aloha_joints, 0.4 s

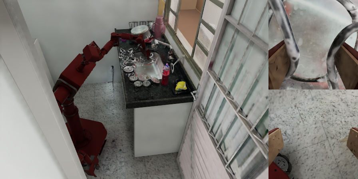R joints 117 -76 -86 -76 18 53 -10, 418 -406 -459, 31 1 -95, 2 -100 0, 74. L joints -69 8 37 -81 -89 72 -43, 595 790 -20, 26 11 -96, 69 -71 10, 41. Base. Head 45 46. Camera 917 -1047 1161, -19 72 -67, 97 25 0
[-1.201, 0.144, 0.654, -1.413, -1.554, 1.260, -0.759, 0.55, 2.050, -1.329, -1.503, -1.328, 0.321, 0.923, -0.175, 1.00, 0.000, 0.000, 0.000, 0.785, 0.800]

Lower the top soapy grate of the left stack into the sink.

[-1.028, 0.269, 0.775, -1.337, -1.683, 1.126, -0.768, 0.41, 2.050, -1.329, -1.503, -1.328, 0.321, 0.923, -0.175, 1.00, 0.000, 0.000, 0.002, 0.784, 0.801]
